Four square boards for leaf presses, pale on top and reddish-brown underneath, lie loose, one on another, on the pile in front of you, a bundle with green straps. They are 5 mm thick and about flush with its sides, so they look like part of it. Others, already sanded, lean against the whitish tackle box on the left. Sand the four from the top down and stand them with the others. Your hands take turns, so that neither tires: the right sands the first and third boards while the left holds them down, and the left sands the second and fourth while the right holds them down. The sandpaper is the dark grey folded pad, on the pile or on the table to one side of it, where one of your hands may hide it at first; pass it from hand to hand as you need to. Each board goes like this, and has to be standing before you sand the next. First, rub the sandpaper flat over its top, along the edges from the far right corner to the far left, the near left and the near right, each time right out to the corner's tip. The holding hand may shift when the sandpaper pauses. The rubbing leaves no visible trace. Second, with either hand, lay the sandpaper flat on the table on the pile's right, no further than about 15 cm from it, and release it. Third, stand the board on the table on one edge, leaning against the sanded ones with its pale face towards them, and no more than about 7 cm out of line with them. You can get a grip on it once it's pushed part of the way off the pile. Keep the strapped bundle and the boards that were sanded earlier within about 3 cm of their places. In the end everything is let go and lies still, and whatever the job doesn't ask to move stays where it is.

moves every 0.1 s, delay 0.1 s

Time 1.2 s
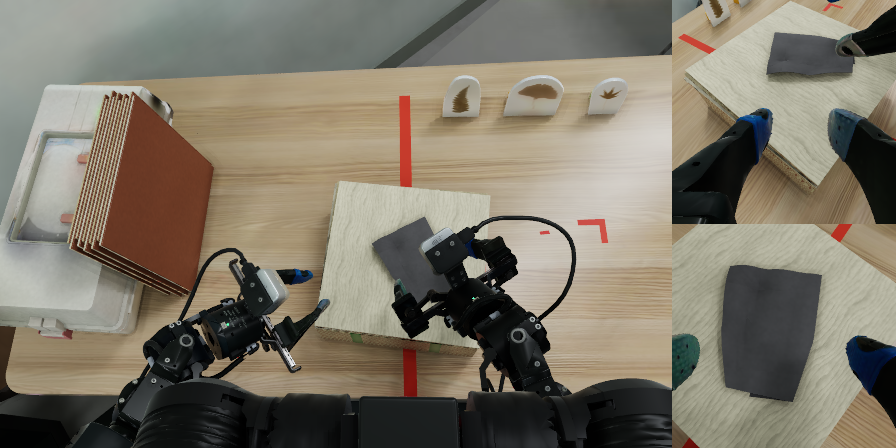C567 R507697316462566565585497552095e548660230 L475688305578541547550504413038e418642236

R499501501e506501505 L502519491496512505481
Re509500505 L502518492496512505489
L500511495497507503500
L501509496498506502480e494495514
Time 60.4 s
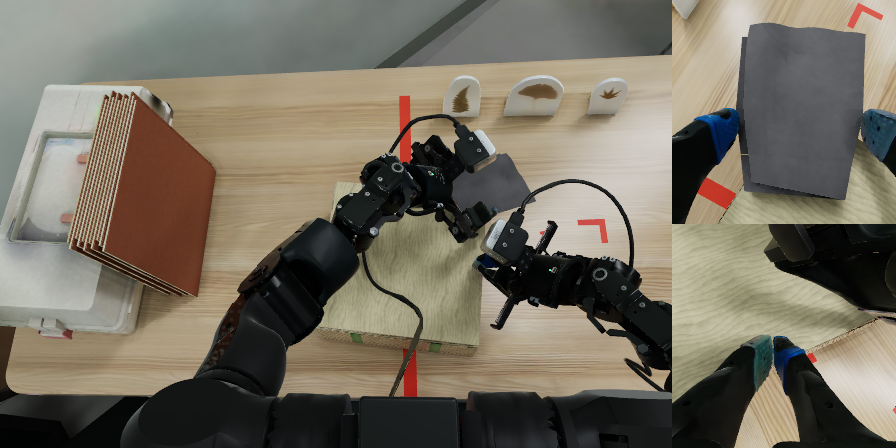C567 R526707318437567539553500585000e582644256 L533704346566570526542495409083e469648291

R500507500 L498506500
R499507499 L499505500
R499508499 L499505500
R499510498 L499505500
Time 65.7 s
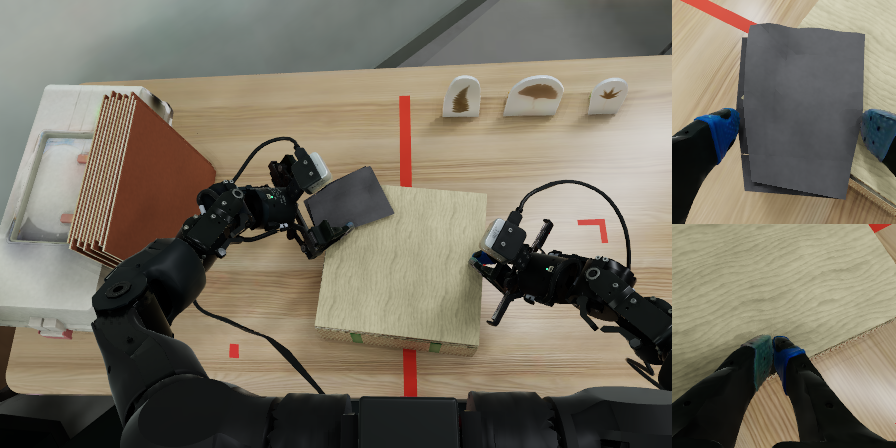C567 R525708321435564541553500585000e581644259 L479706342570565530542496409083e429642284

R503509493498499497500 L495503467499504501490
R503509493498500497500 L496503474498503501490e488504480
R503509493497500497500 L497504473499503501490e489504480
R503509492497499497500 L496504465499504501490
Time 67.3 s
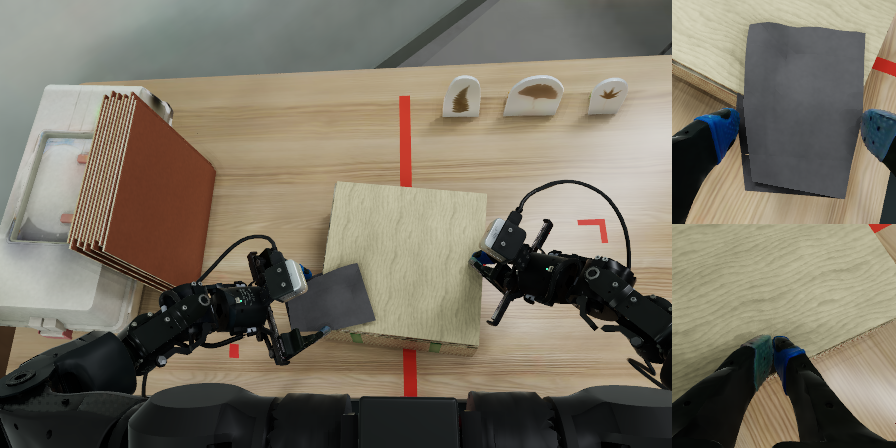C567 R525708321435564541553499585000e581643260 L472706304573564523530499405083e413634261

R503509493497499497500 L503493495505501505490
R503509493497500497500 L506485494497501512490
R503509493498500497500 L521486494498503508490
R503509493498499497500 L534492495501503501490
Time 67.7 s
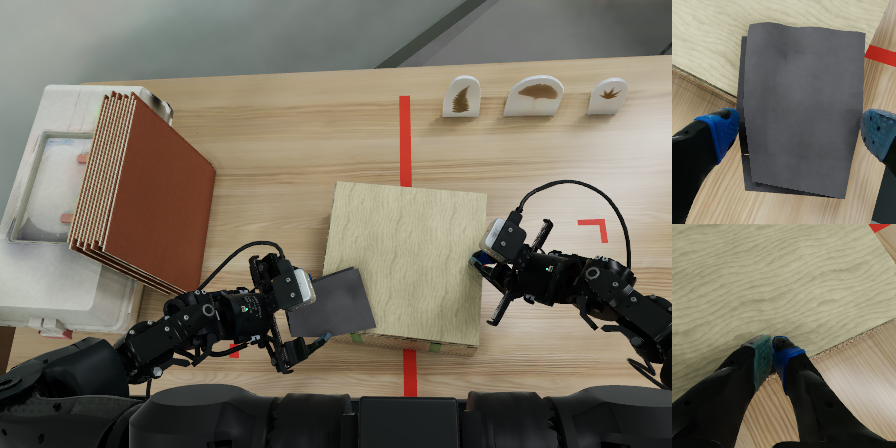C567 R525708321435564541553500585000e581643260 L473704302566571523530503405083e412632260

R503509492498499497500 L528496498501502498490
R503509492497499497500 L517506498e508516499
R503509492497499497500 L510518499e510519498
R503509493497499497500 L523514496499501499490
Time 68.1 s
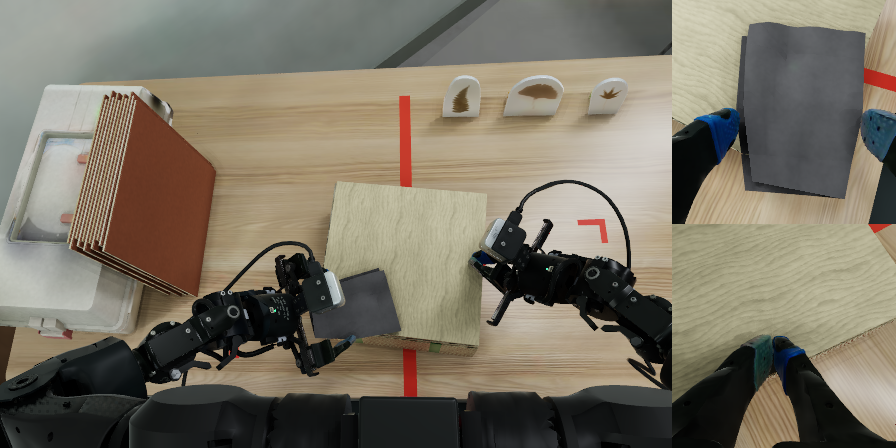C567 R525708321435564541553499585000e581643260 L484705301568570523528504404083e414637261

R503509493497500497500 L530507495
R503509493498500497500 L522504494500502502490
R503509493498499497500 L524504492500503501490
R503509492497499497500 L529504491499503501490
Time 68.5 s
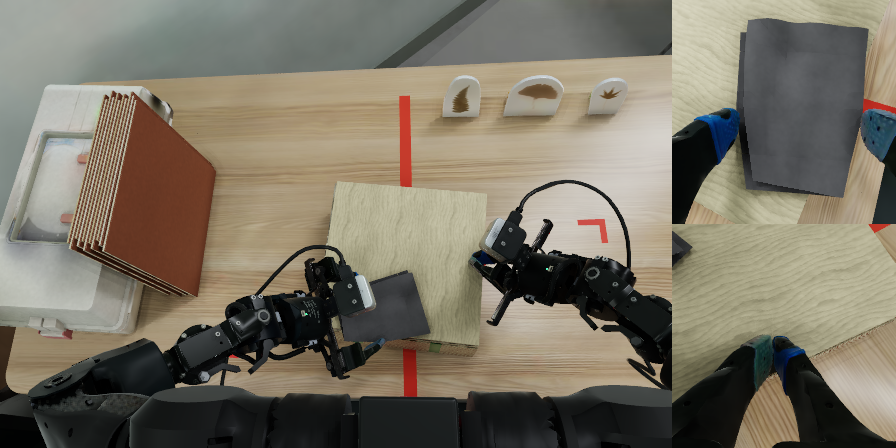C567 R525708321435564541553500585000e581643260 L493706300568569522527504404083e419644262

R503509492497499497500 L526503492499503501490
R503509493498499497500 L524504491499503502490
R503509493498499497500 L529503493500503502490e519519499
R503509493497499497500 L526502493e517517497
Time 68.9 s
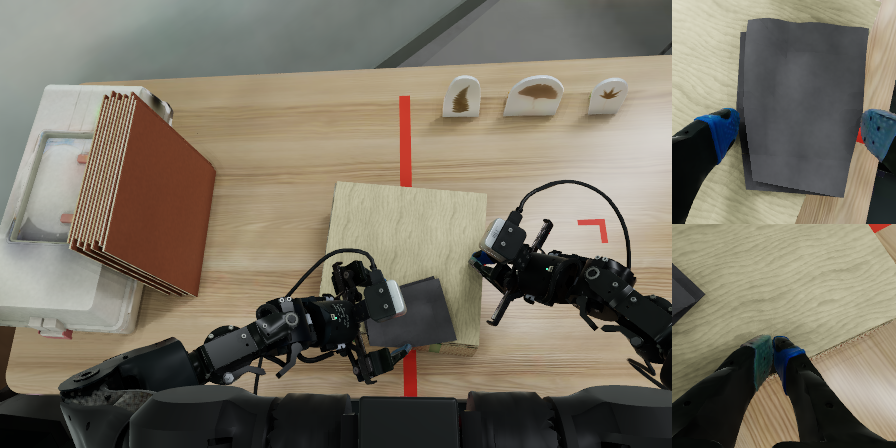C567 R525708321435564541553499585000e581643260 L505706297569570519523504403083e424649263

R503509493497499497500 L524503494
R503509493498500497500 L528503496500501501490
R503509493498500497500 L524502496
R503509493497499497500 L523504495500502501490
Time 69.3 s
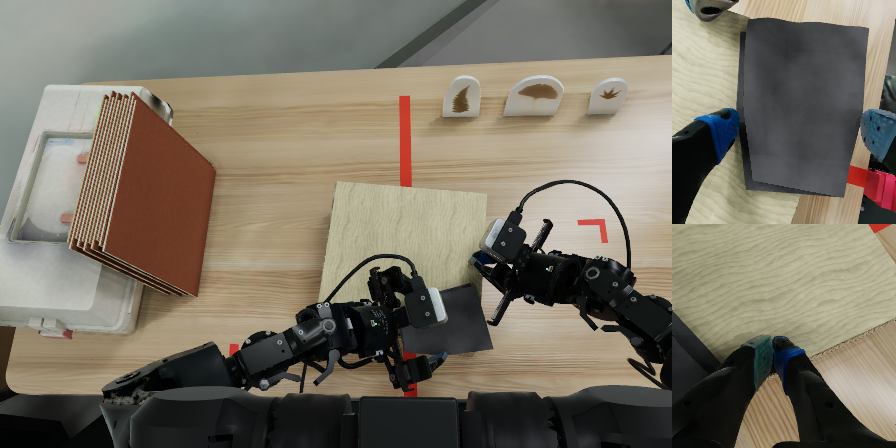C567 R525708321435564541553499585000e581643260 L515706295570570517522503402083e431655263

R503509492497499497500 L528503497
R503509493497499497500 L524503496e521512497
R503509493497500497500 L509502498e510506495
R503509493497500497500 L499503500
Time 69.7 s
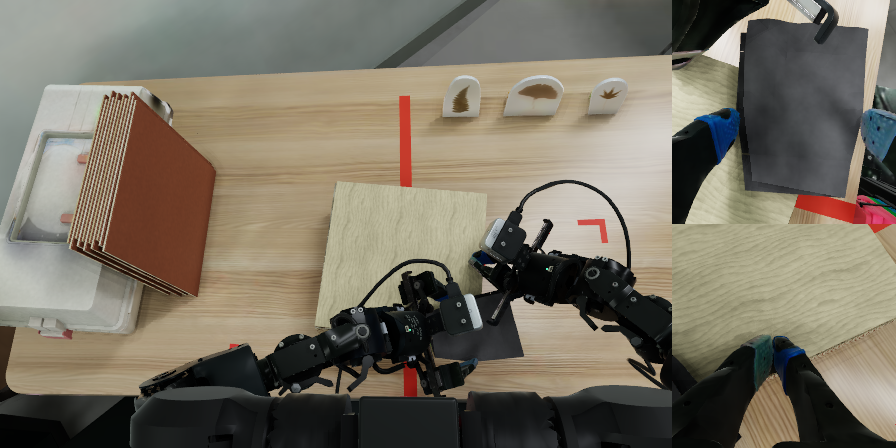C567 R525708321435564541553500585000e582642259 L524706293570570517520503402083e438659264

R503494493498499497500 L498494501
R503480492498499497500 L499487501
R501481495 L491487508
R495488501 L486491513
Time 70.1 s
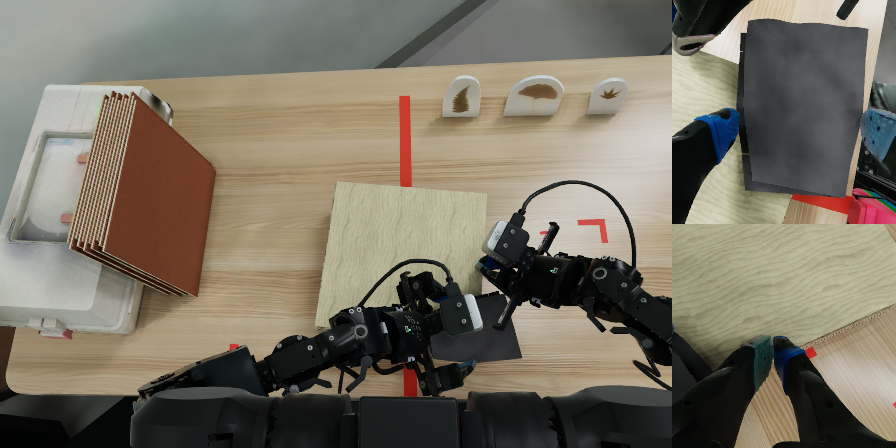C567 R527705318438568539552500585000e584640258 L522704293569571515520502402083e437659264

R496496501 L483496516
R497496501 L492496510
R497496501 L494496508
R496496501 L494496507
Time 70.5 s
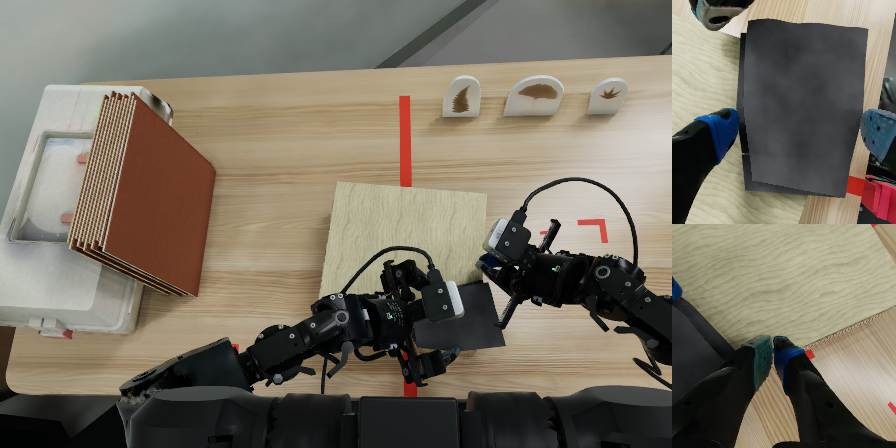C567 R527704318437568539552500585000e584639258 L517703296568572516520503402083e434657264

R497497501 L493496509
R498498501 L494496507
L495497507
L495497507
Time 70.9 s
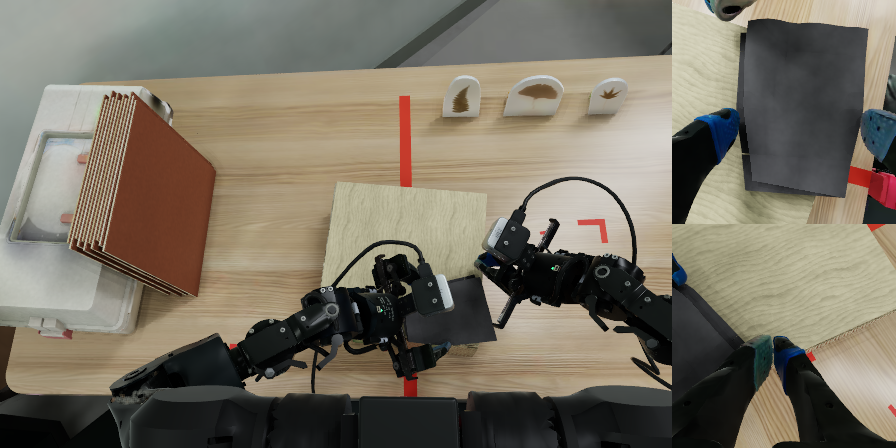C567 R526704318437567539552500585000e584639258 L514703298568572516520503402083e432656265

L495497507
L495498506
L498498504
L500498503
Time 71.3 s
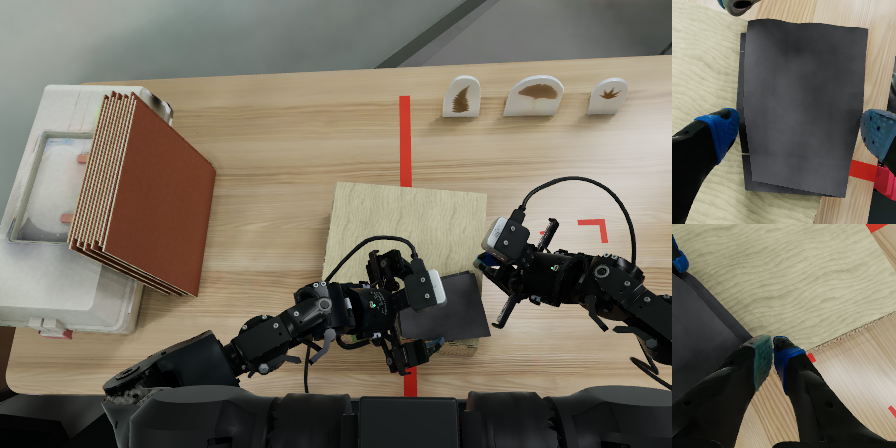C567 R526704318437567539552500585000e584639258 L513702300568571516520503402083e431655265

L500498503
L500498503
L500499502
hold
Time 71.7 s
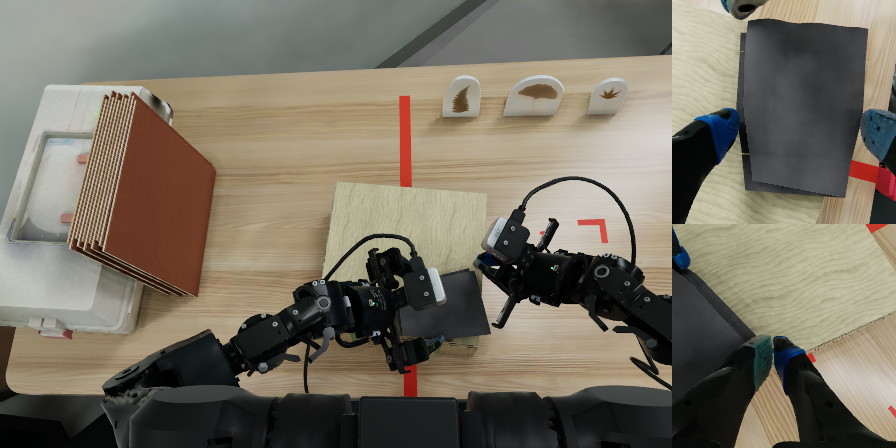C567 R526704318437567539552500585000e585639258 L513702300569571517520503402083e431655265

hold
R509497500500508500516 L498500511500492499490
R517494501500516500516 L496500521500484499490
R522495498499519499527 L496500524500480499490
R521494497499518499517 L498500521499480498490
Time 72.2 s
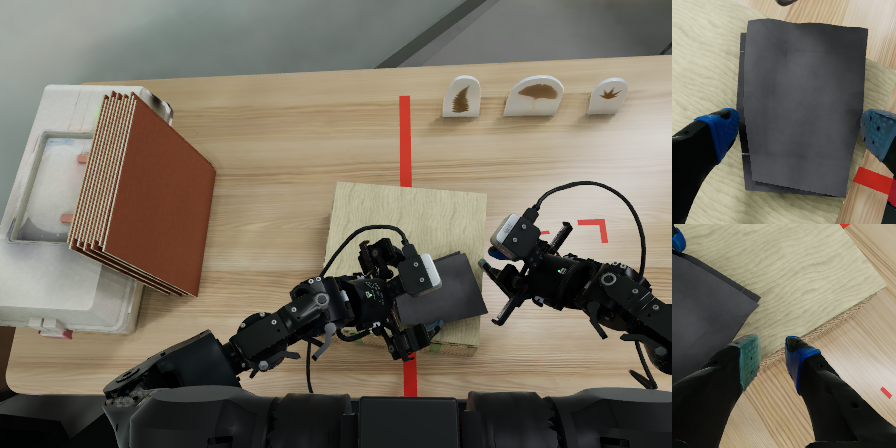C567 R530702320443566549565500576019e586637255 L512701307566570527534504406083e432655264

R521494496499518499524 L497500522499480498490
R521494497499519499517 L496501523499479498490
R520494497499518500525 L496501523499479499490
R520493498500518500517 L496501522499480499490
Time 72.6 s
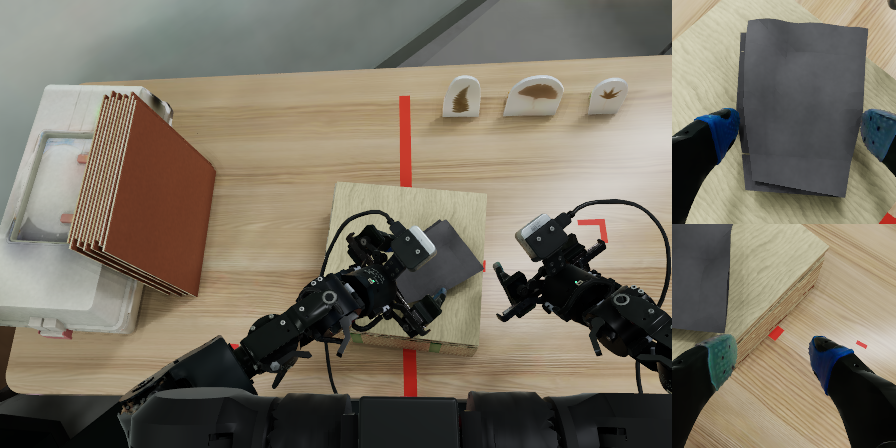C567 R540699319461567563585500552054e589633251 L510701318556568547563502422083e437659263

R521493498500519500524 L496500523500480499490
R520493498500518500517 L495501523500479499490
R520493498500518500525 L496501522499479498490
R521493498500518500517 L496501522499480498490
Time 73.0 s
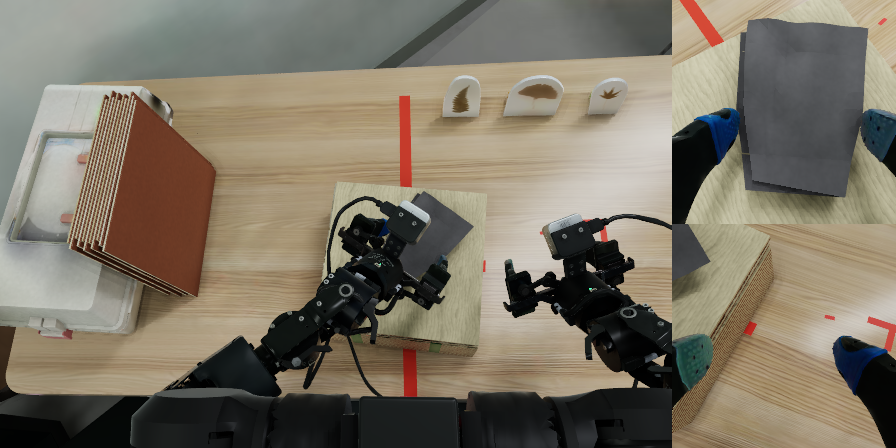C567 R547696319478567571595500530082e590630248 L509701327544567560580500441083e443661262

R512496498499510500509 L495501522499480499490
R504499499 L495501522499480499490e529507500
Re499503496 L496500524500479499490e532506501
Re498503495 L496501523499478498490
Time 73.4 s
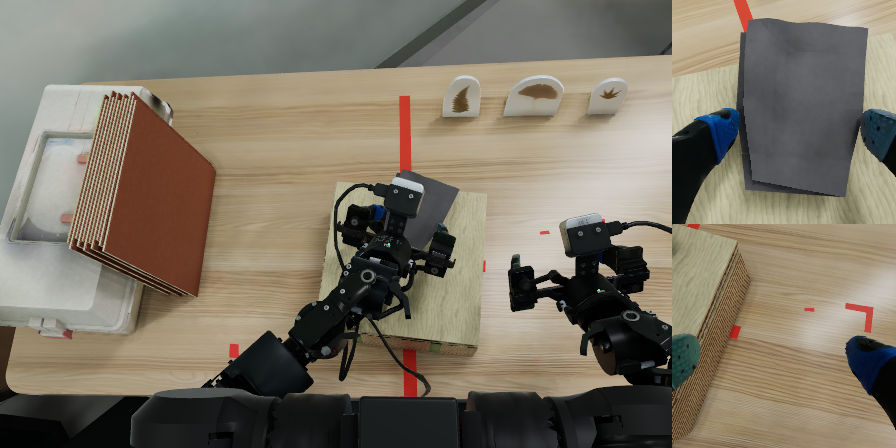C567 R552694319487567573598500517094e590629247 L507700337527566570594498466083e452664263

L497510515499485499490
L497514511500491500490
L498517503499496501490
L500514500
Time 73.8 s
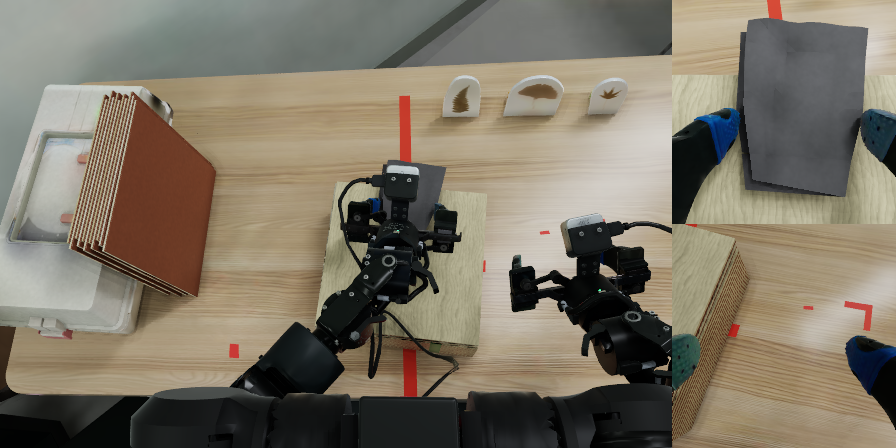C567 R552695319487567573598501517094e590629246 L505705343514567573599497484083e461664265

L501507499500499500514
L501504498499500499512
L501502498499500499510
hold
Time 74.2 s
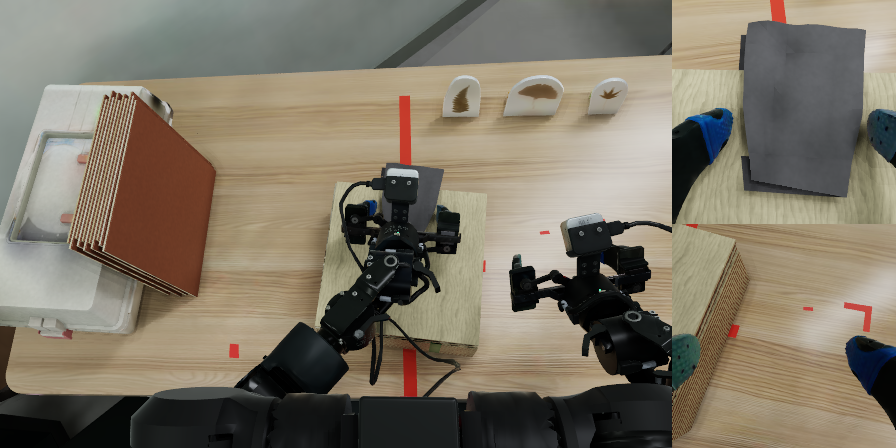C567 R552694319487567573598500518094e590629246 L505706343514566574599497484093e462664265

L501501498
L500502498
L500501499
L500486499
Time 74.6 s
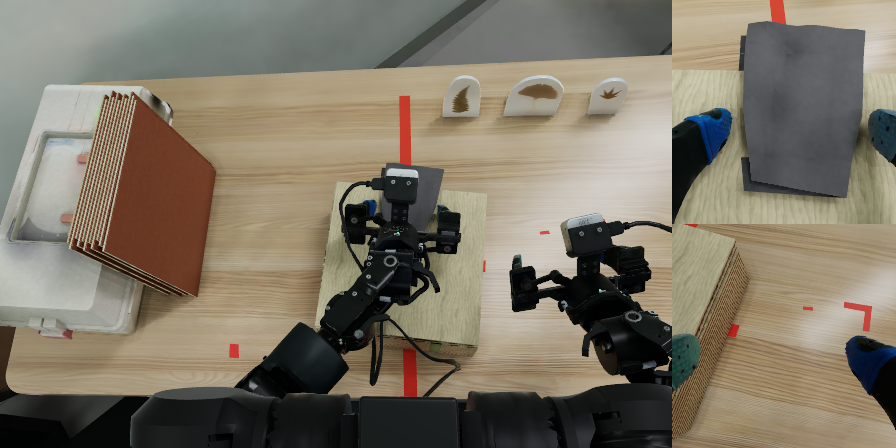C567 R552694319487567573598500518094e590629246 L505706343514566574599497484094e461664265

L500471499
L500473502
L497481499506506504500e494501493
L490487494509510508500e486502486
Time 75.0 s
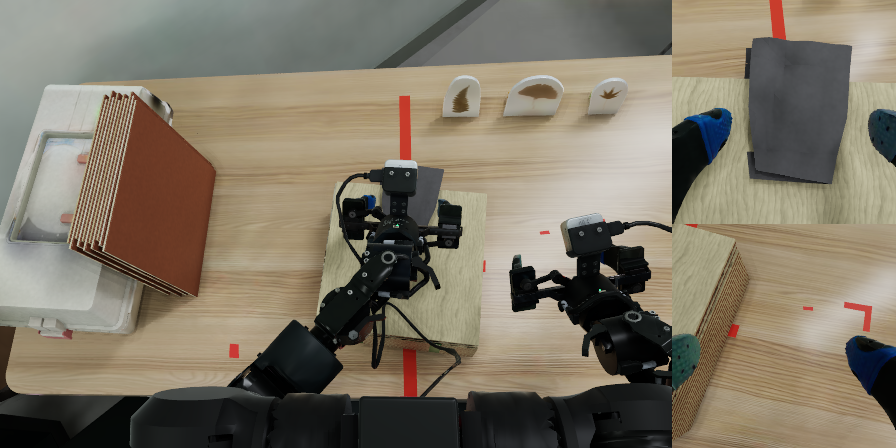C567 R552694319487567573598500518094e590629246 L505698342514565574598499482094e458664264

L485494490510512509493
L484496490512513510493
L486498488512514510492
L487498488511515510495
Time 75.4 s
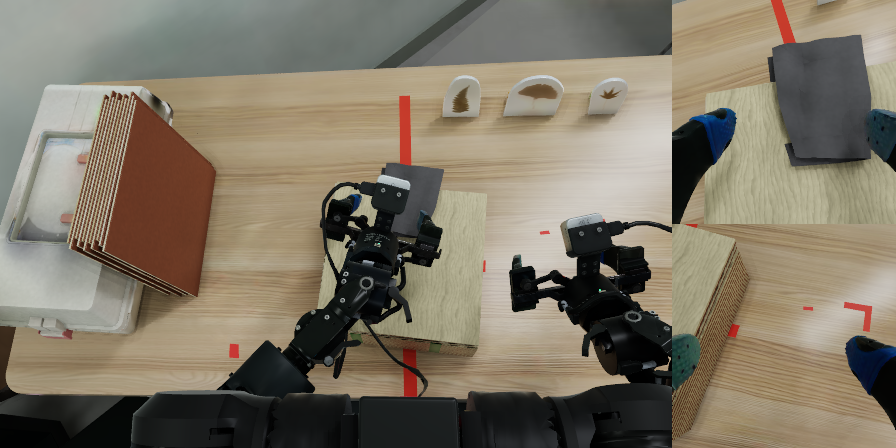C567 R552694319487567573598500518094e590630246 L498697338519556580593515467086e449664258

L486498488511514511493
L486497488512514511495e476492485
R486502506500502499500 L489498488510513509494
R473503513500504499500e482536502 L490499490508511507500
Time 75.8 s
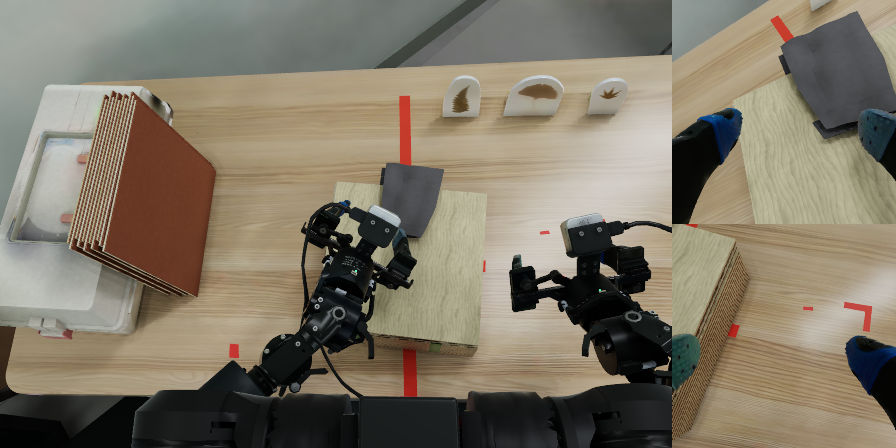C567 R551695319489568573599498516094e588633247 L492698333527548584582534454078e439661254

R465501517501504501500e477541506 L490497493508510507500
R468500518502504501500 L491498492508510507495
R468501519502504500500 L492499491508510507495
R468503516500504500500 L493500491507510507500
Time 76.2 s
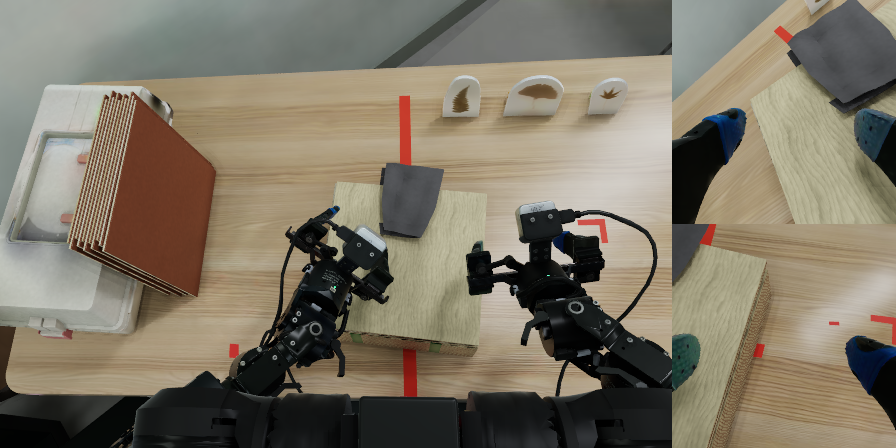C567 R537696325493567574599499511094e578647250 L487696331533540585572547449072e432658251

R467502516500504500500e466530513 L492500491507510507495
R468503517500504499500e462529511 L491500491508511507495
R469504516500505501500 L490502490507510508500
R470503517501504500500 L490503490506510508495
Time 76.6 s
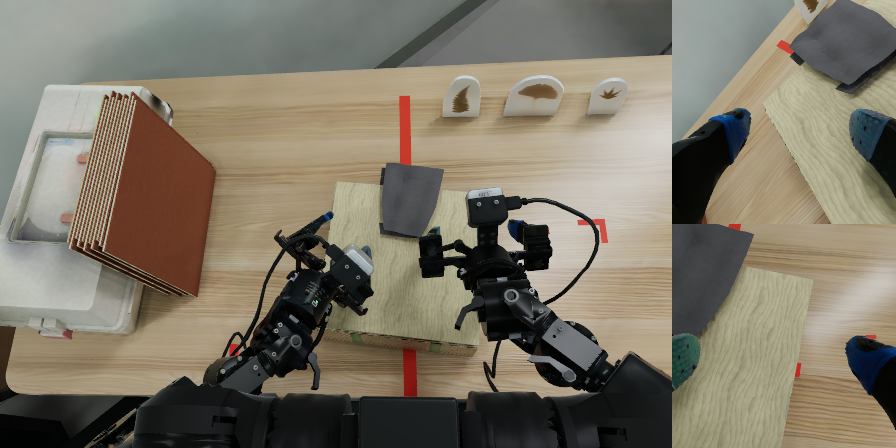C567 R524698332497567574600498505094e564658255 L483696328541535584560559447067e427654250

R468503517500504499500 L491502490507510508500
R468504516499504499500e453514509 L490501491507510508500
R469503517500505500500 L490502490507510507495
R469504517500505500500 L489501491508510507500
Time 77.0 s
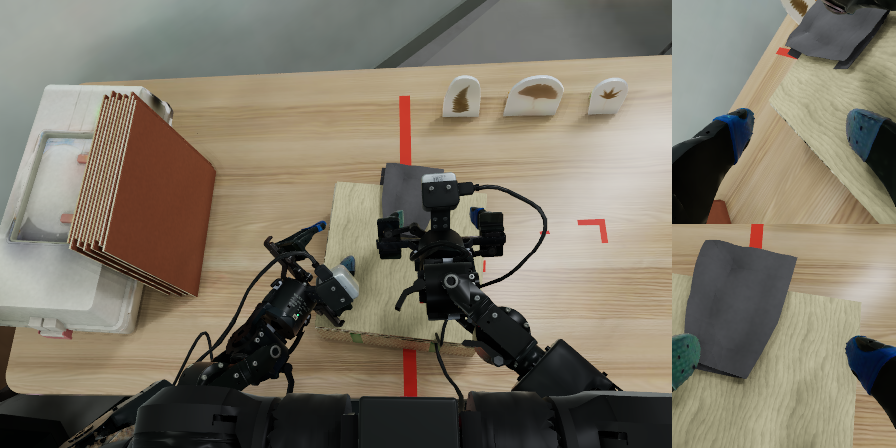C567 R511699338501567574600498500094e548663259 L479696325549530582547570446062e423650250

R470503517500504499500 L490502491507509508500
R484502511 L488502489509511509500
R497500505 L486501487510514510500
R504500503e491501493 L482503487510514511492
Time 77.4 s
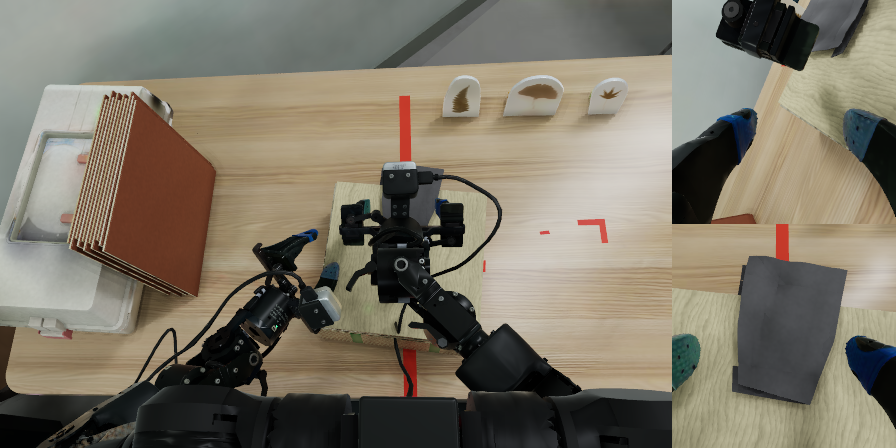C567 R502700341504568573600498497094e536664262 L474696321558526577530581450059e419646250

R502499503e490501492 L483502487511514511492
R500502498 L484503487511513511491
R501502499 L484503487511513511495
L487507489510514511494
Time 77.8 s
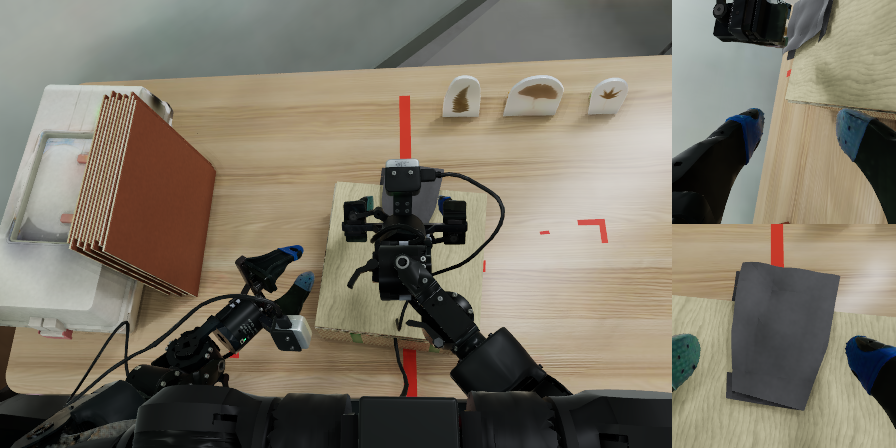C567 R503700342505567574600497496094e535664261 L467696317568523570509592461048e417643250

L489511490510514512500e504505498
Re493500495 L493515495511513511500e510513499
Re492500494 L497517498509510508500
R500502499 L499515499506508506500
